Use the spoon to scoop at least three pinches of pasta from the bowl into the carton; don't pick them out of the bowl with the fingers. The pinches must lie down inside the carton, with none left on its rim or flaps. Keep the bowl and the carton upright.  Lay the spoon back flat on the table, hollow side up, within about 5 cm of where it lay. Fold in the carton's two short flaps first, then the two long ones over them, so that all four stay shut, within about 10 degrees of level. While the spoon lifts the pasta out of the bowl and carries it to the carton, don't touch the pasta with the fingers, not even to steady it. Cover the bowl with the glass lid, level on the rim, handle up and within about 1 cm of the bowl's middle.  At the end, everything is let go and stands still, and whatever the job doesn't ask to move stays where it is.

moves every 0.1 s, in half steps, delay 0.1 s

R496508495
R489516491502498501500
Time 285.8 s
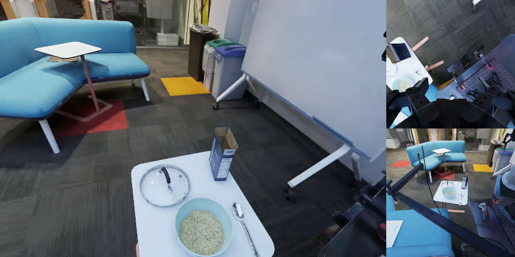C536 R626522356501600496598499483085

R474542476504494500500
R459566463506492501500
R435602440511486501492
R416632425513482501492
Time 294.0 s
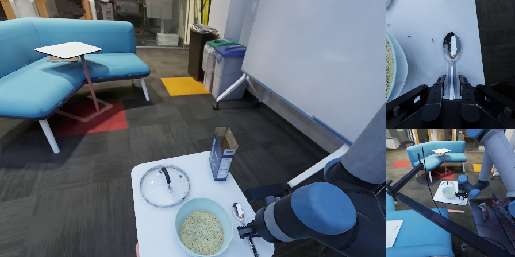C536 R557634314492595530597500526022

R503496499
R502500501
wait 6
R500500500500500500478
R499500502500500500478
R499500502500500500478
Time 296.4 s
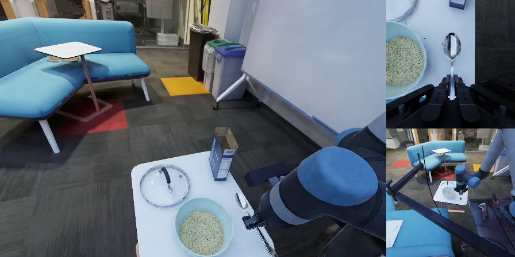C536 R555614311501597526592489538007

R434398458474412416493
R429414462475410415493
R433434469477418423493
R439452474479428431493
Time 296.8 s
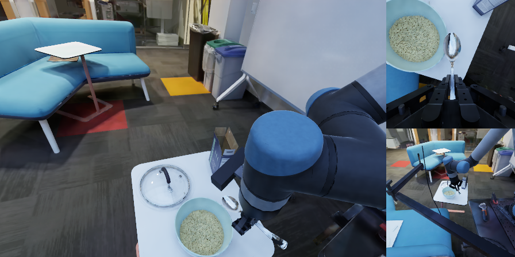C536 R548602306525595520565468569007

R451470481484444447493
R462480486488458461493
R475490491491472474493
R485494494494484485493
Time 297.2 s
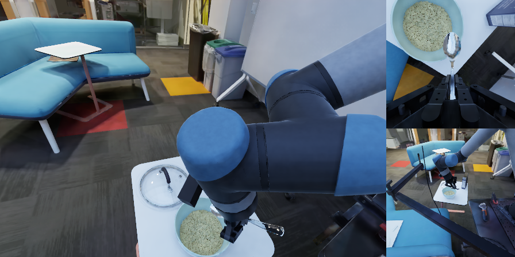C536 R542597304542588522537461584007

R491498495498492492493
R495500497
R498500496
R498500496
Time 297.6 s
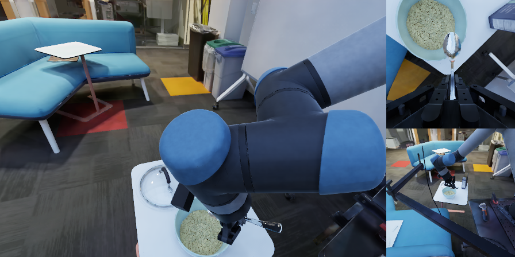C536 R540597304545586523531461587007

hold
hold
hold
hold
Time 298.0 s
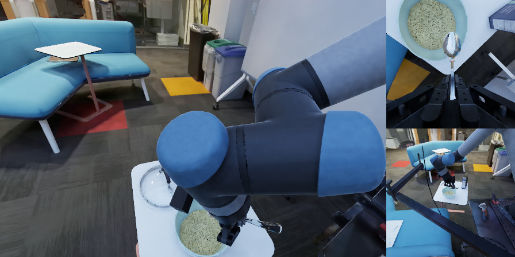C536 R540597303545586523531461587007

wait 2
R501504503499498493493
R500508504499496486493
R500518509496490466493
R498528515494484446493
R496538519492480429493
R495548520490476416493
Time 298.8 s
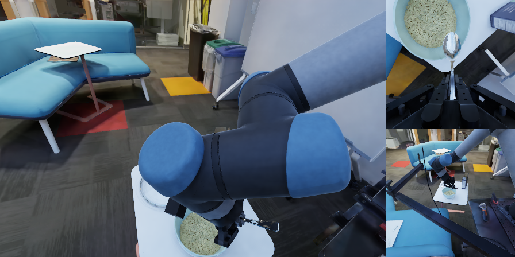C536 R540599304554580524523458588007

R496552519491478426493
R498552515492482436493
R501550510494488458493
R503546506497492473493
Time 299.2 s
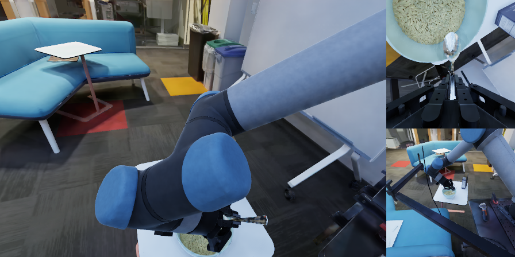C536 R539605307574561527502458591007

R504540505497496485493
R505532503499498493493
R502524504497496498493
R498516503493496501493
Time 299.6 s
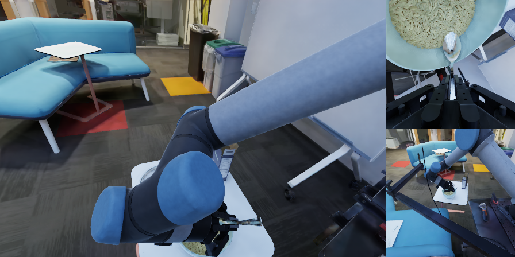C536 R540610307579555528496459591007

R487514490508502502493
R476516477520508505493
R460516468530514503493
R446514461534518501493
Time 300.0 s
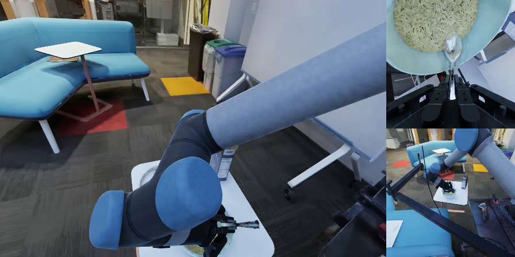C536 R538611306578555529497457590007

R435510461530516496493
R427508463523512492493
R425504467516506488493
R425502469511504485493
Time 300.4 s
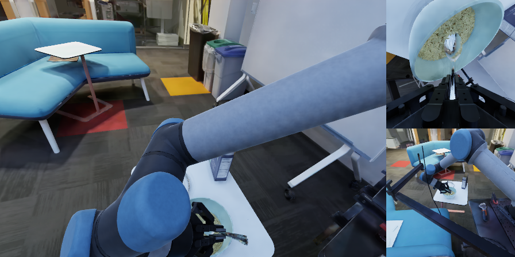C536 R531613302581551531502446584007

R431500472510502483493
R435498473512502484493
R443496475512504484493
R447494477512506484493
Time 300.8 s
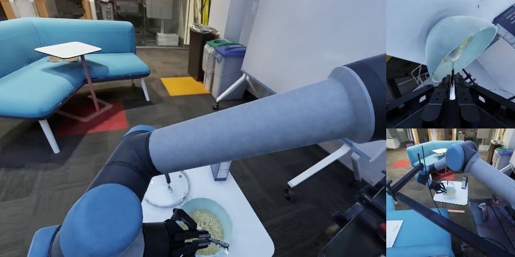C536 R522613299584544532499442581007

R455492479512504491493
R462492481512504495493
R470492481513504501493
R474492481515506506493
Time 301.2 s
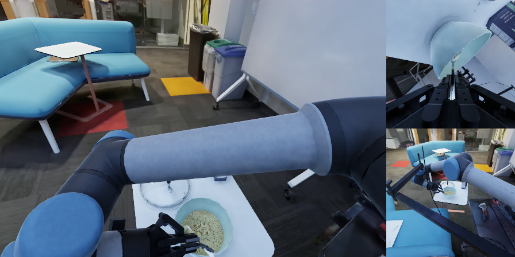C536 R516612296586538533498438578007

R481494480521510512493
R486496480525512517493
R492498486518526533493
R497498494508538551493
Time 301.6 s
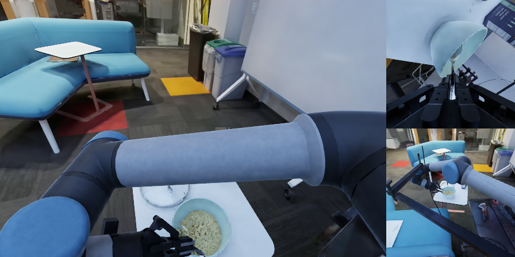C536 R514611294586539533503432573007

R502494501493546565493
R507488508480552576493
R512484511470550582493
R516482512463546585493
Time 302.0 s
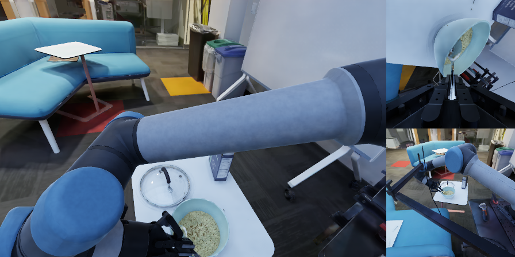C536 R514611293579559519531436570007

R519484511461540588493
R523488508460536590493
R524492507462530591493
R525494505464528592493
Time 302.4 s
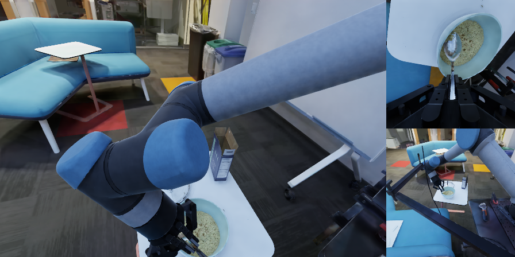C536 R516611294554584495562464569007

R522496501468522590493
R521498500472520585493
R517498498480514576493
R515498497488508567493
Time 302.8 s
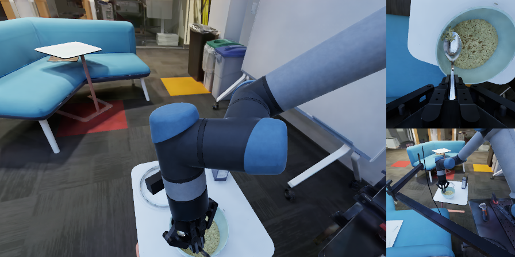C536 R518612294520596479576499565007

R515490497499504550493
R514482499507502536493
R522464501523498520493
R529450502535496508493
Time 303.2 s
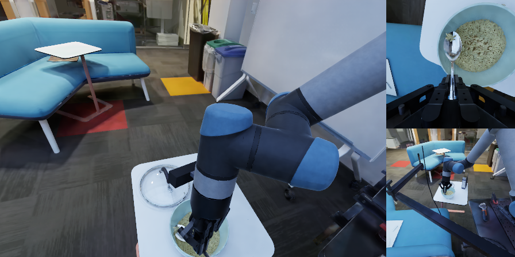C536 R520611294497597476576518563007

R532444504541496500493
R534442505544496495493
R528450504538496494493
R523458504531498494493
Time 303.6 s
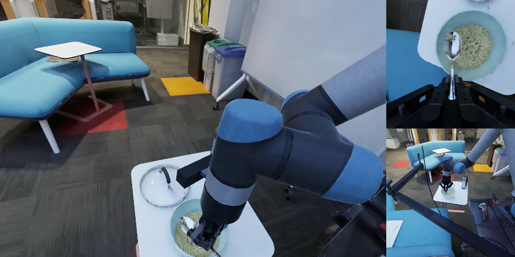C536 R523606294496600491575509566007

R517470503520498497493
R511480501513500498493
R507488499507500499493
R504492500
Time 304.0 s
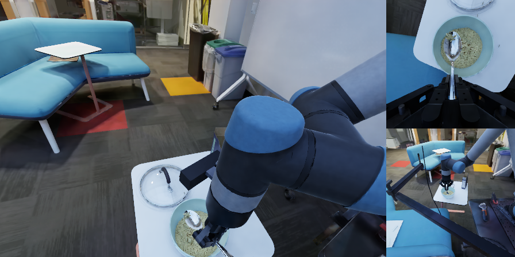C536 R525602295498600502574500567007

R503494499
R503496499
R503496499
hold
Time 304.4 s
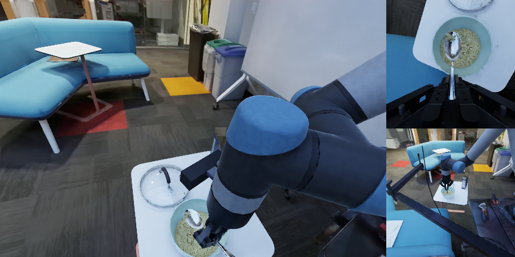C536 R525602295498600503574500567007

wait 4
R501498507
R504496514500502500493
R511486534500508500493
R516476553500512500493
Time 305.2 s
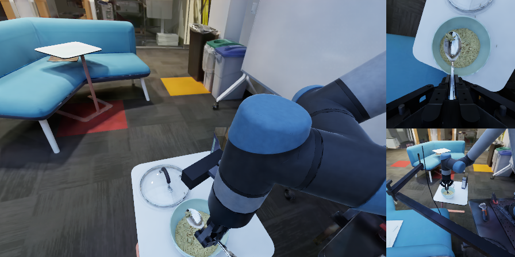C536 R526601295498600503574500567007

R523462582500518500493
R531452605500524500493
R536442624500528500493
R540436637500532500493
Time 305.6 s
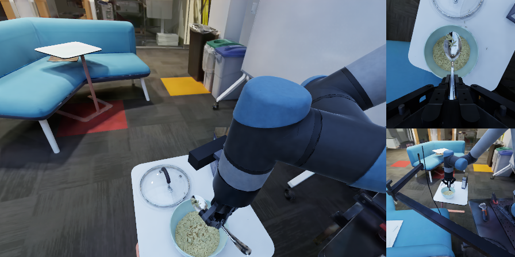C536 R528597303498600503579500562007

R542436645500534500493
R543436651500534500493
R544442654500536500493
R544448658500536500493
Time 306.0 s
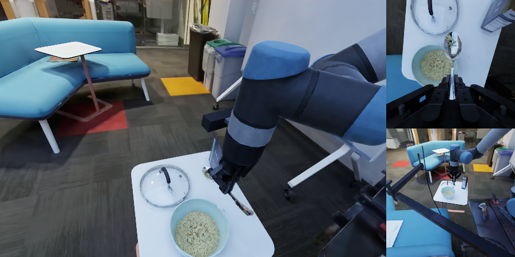C536 R533590320499600503586499551007

R543458660499536502493
R540464661499536502493
R539474651499534502493
R535480641500530500493
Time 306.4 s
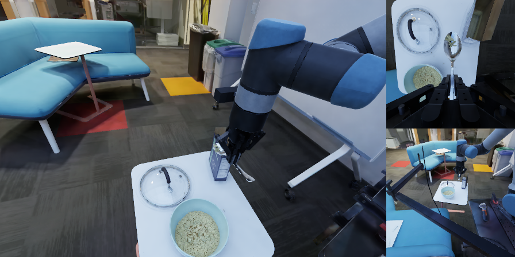C536 R539585338499600503593500538007

R529486620500526500493
R524490603500522500493
R517494579500516500493
R514498561500512500493
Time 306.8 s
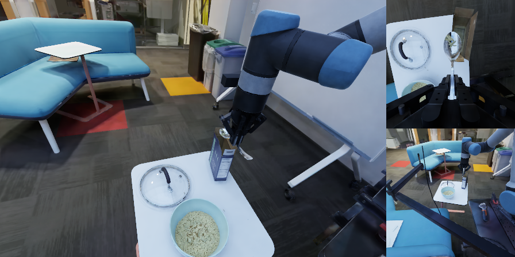C536 R542582352499600503596500527007

R509500542500508500493
R504502525
R502502517
R501502510
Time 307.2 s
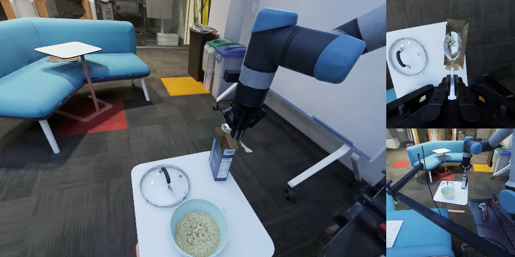C536 R544582358499600503597500524007

R500502509
R499504506
R499504506
R500502504
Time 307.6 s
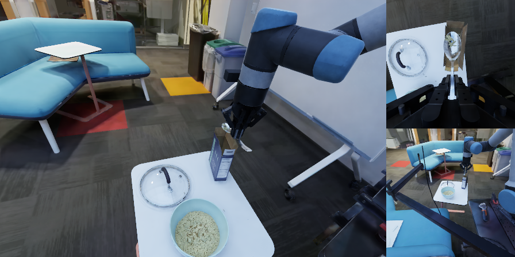C536 R544582358499600503597500523007

hold
hold
hold
hold
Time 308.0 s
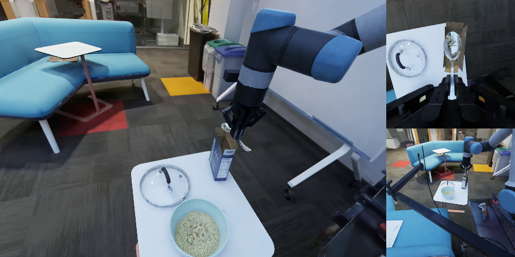C536 R544582359500600503597500523007

hold
R498500499496500500493
R498500499489502499493
R498500503472504496493
R496500507458506493493
R496500511440508489493
R495500518426510485493
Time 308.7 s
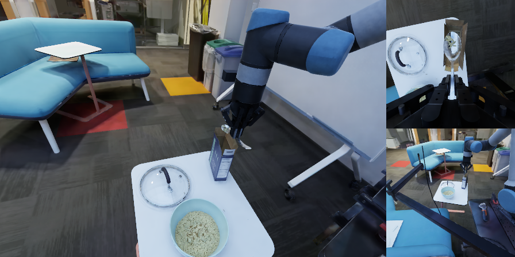C536 R544582359501600494598500521007

R494502522419510484493
R495502525415508484493
R494504527417506485493
R495508529420506487493
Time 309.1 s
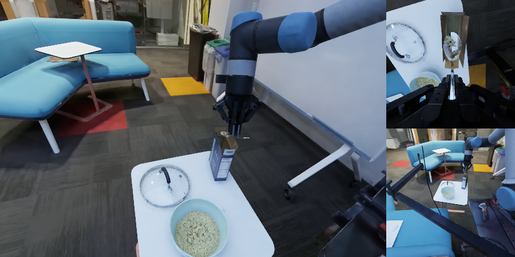C536 R543583361507592462598500518007

R495510529422504488493
R494512531426502488493
R495514529430502490493
R495514529434502490493
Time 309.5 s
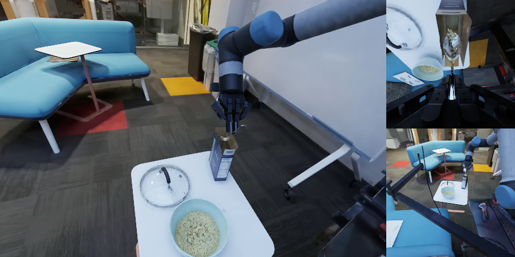C536 R542584365511575434599500516007

R495512525440502492493
R496510523447500493493
R498496512468500496493
R499484502489500499493
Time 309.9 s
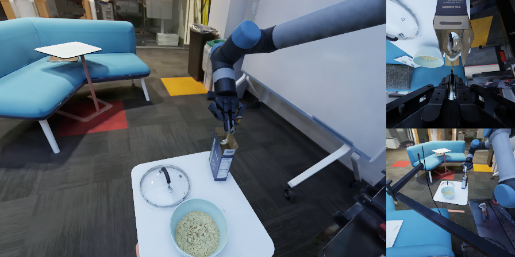C536 R542585368513555418599500516007

R501460482525500505493
R504438465554500510493
R497438448578504521493
R492442436593508530493
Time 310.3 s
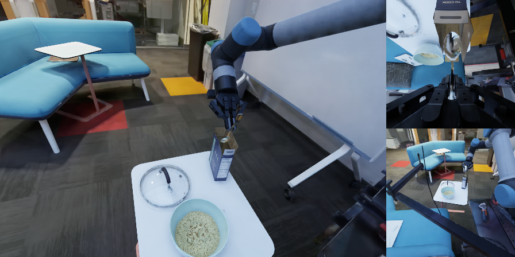C536 R542582367512559421599500516007

R481464427601512541493
R473482422605514550493
R470496428598512551493
R470504435588512547493
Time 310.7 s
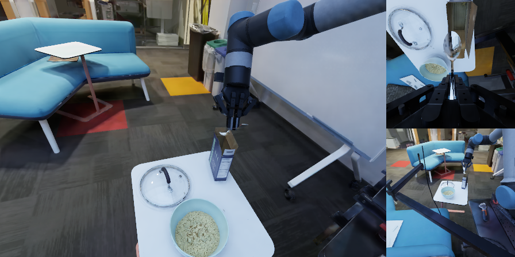C536 R540577360499587450599509513007

R474506449570508539493
R481504460552506530493
R488502473533504519493
R494500483519502511493
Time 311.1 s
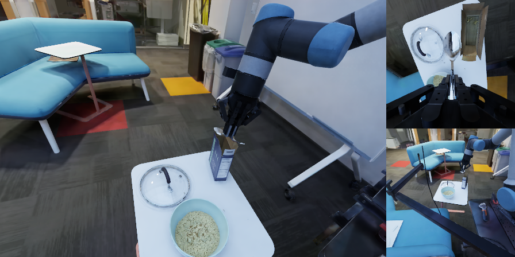C536 R537579354482596479597521514007

R497498489510502506493
R498498492505500503493
R499498493
R498498495
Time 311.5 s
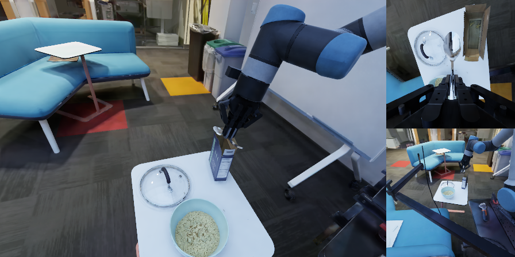C536 R536579353479597485596523515007

R500498496
R499498497
hold
hold
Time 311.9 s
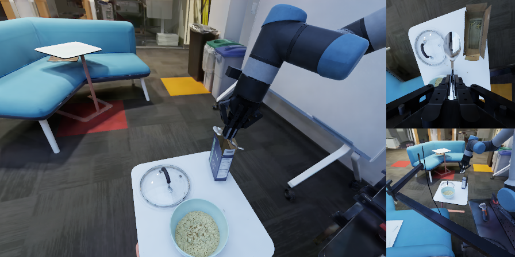C536 R536578352478597486596524515007

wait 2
R501502489497496501493
R502504480497492501493
R503508449493478501493
R506512421490466501493
R507520387484450500493
R508526360481438501493
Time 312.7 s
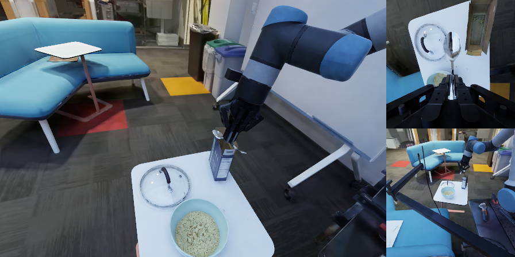C536 R536579347479596482594524522007

R508536344477428501493
R507542336475422500493
R507552336474418501493
R505562340472416500493
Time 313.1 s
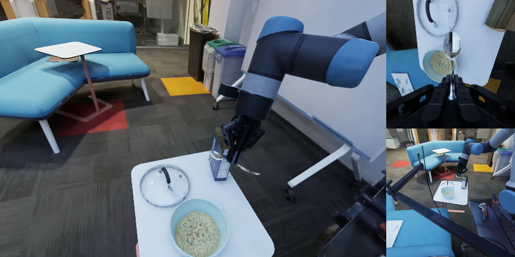C536 R537583330486594469585527545007

R503566352474418501493
R501566365475422500493
R498560386478432499493
R497554404481442501493
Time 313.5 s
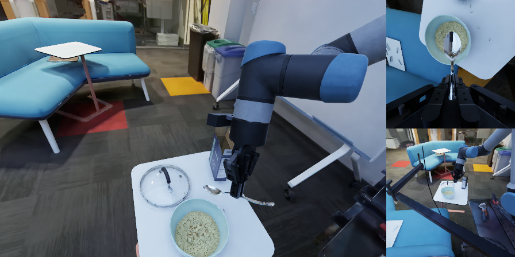C536 R537590312498590457566533568007

R495544428484456500493
R495534449488466500493
R495522468493478501493
R496514482496488500493
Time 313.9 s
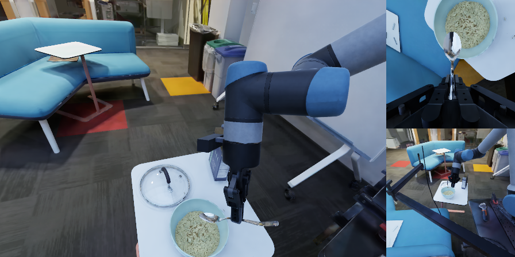C536 R537595302508587452551538577007

R497510489498494499493
R498506495
R499504497
R498504499
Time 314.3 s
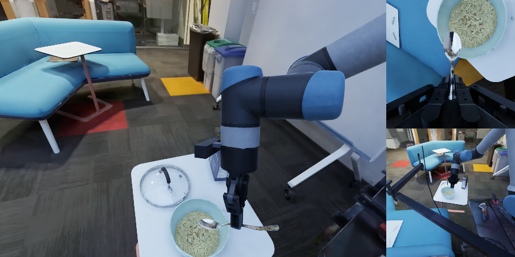C536 R537596300510587451548539579007

hold
hold
hold
hold
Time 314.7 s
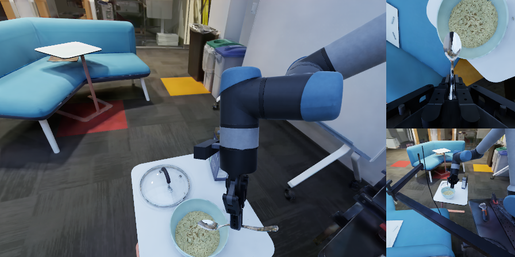C536 R537597300510587451548539579007

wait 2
R500502500494502494493
R498506499490504490493
R492518498475510475493
R487526495460516461493
R480540495449522448493
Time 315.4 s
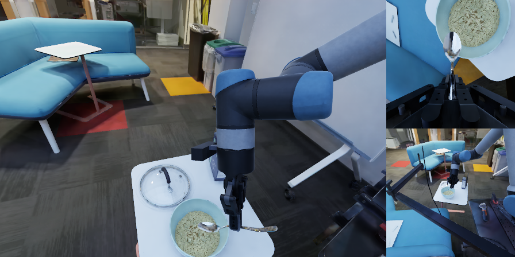C536 R536598300514584447551540576007

R477548496441526441493
R479552497447524447493
R483552497455520454493
R489550496469514469493
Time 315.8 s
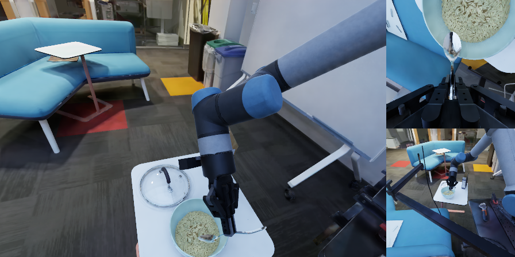C536 R534603299525566429566543562007

R495546497481508480493
R498538496490506490493
R499532497496504495493
R498524499500504496493
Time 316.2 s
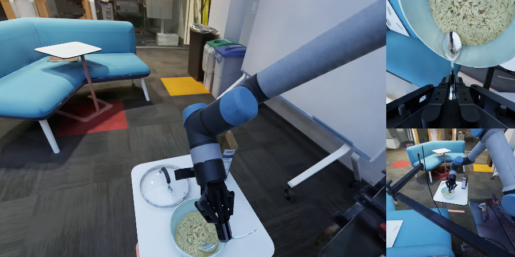C536 R533609298528556422573541555007

R496516502503506495493
R498514520498500508493
R501514535489492519493
R499514555483486525493
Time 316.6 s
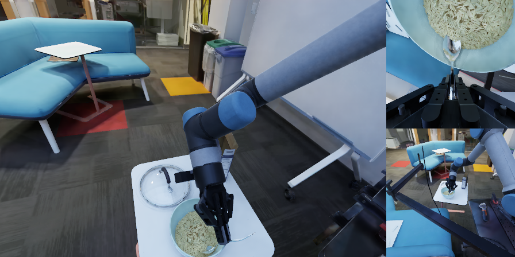C536 R533611298527555421573541554007

R495514570480482528493
R490510579479486520493
R482508584480490514493
R478504584481494505493
